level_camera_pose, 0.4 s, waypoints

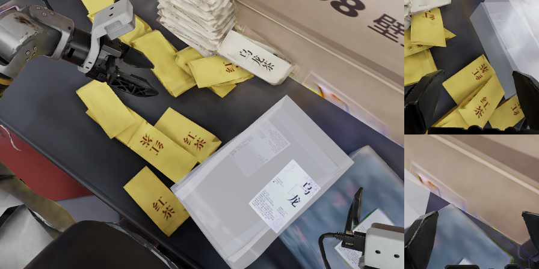R 273 555 62, 34 21 91, 89 -40 -24, 82. L -83 552 255, 80 58 -14, 18 -47 -87, 65. Camera 697, 0 96 28, 100 0 0
R568639266534521591589460476082 L479638314580558486518453413065

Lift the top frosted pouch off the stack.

R557636259529509595564424488082 L476643293592528473505422438052
